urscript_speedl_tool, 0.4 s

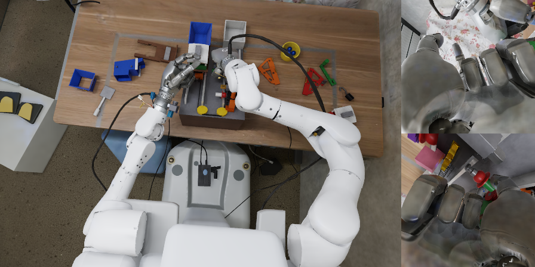R 56 910 440, -2 100 -8, -18 -8 -98, 12, tips -56 -151 233, -55 -171 234, -29 -143 139, -8 -144 134, 11 -149 126. L -7 731 390, 90 -41 16, 7 49 87, 19, tips -62 152 219, -61 180 220, -33 153 124, -12 156 120, 8 161 112. Camera 1037, 0 98 20, 100 0 0

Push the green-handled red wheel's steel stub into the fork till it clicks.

speedl(in_tool([-0.001, 0.002, 0.006, 0.00, 0.00, 0.00]), a=5) # right
rq_move(255) # right
set_thumb([0.000, 0.000, 0.000]) # right
set_index([0.000, 0.000, 0.000]) # right
set_middle([0.000, 0.000, 0.000]) # right
set_ring([0.000, 0.000, 0.000]) # right
set_little([0.000, 0.000, 0.000]) # right
speedl(in_tool([0.002, 0.000, -0.006, 0.01, -0.03, -0.01]), a=5) # left
rq_move(196) # left
set_thumb([0.000, 0.000, 0.000]) # left
set_index([0.000, 0.000, 0.000]) # left
set_middle([0.000, 0.000, 0.000]) # left
set_ring([0.000, 0.000, 0.000]) # left
set_little([0.000, 0.000, 0.000]) # left
